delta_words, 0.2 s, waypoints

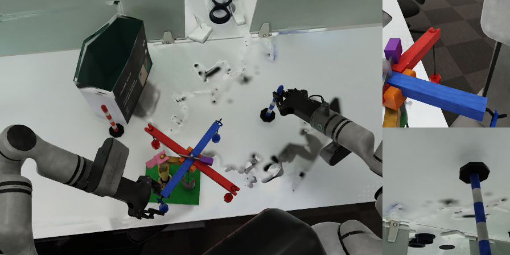R 233 840 417, -51 51 69, -81 0 -59, 12. L -70 775 121, 70 69 -18, -25 0 -97, 34. Camera 1017, 0 93 36, 100 0 0

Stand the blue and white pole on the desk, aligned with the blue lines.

R left 56 up 1 near 8 tipaway 1 ccw 11 close 12 L right 0 tipaway 0 open 1
